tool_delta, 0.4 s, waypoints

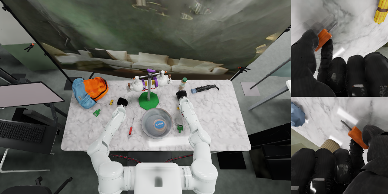R 328 1287 604, 1 100 0, -14 0 -99, 10, tips -14 -155 177, -14 -164 170, -14 -128 91, -2 -131 77, 6 -133 70. L -203 1301 527, 2 100 1, -17 0 99, 11, tips -25 154 192, -10 159 185, -29 126 96, -17 127 82, -2 122 75. Camera 1313, 0 90 43, 100 0 0

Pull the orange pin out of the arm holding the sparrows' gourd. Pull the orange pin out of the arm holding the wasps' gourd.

R504500516500501501511t496503502i499497502 L500500500500501500517t493493503i495509506
